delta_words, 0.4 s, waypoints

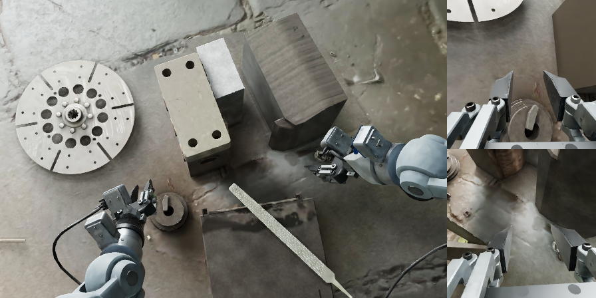R 187 1178 298, -49 83 26, 52 4 85, 46. L -175 1253 255, 6 70 72, 86 -39 31, 33. Camera 1331, 0 97 26, 100 0 0

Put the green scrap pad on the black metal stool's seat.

R right 50 down 74 away 31 ccw 7 tipright 4 open 1 L right 30 up 2 near 38 tipnear 11 cw 19 tipleft 16 close 1
